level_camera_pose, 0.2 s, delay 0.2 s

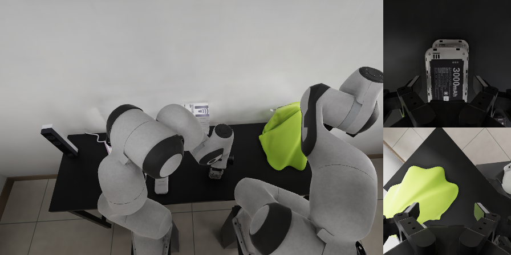R 470 778 438, 2 100 2, -65 3 -76, 85. L 105 1081 442, 0 100 0, -99 0 15, 80. Camera 1129, -2 85 52, 100 2 0
R617695359502600502435503424085 L526770361500600500401500515080

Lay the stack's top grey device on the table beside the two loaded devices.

R617695359502600502434503425085 L526770361500600500401500515037
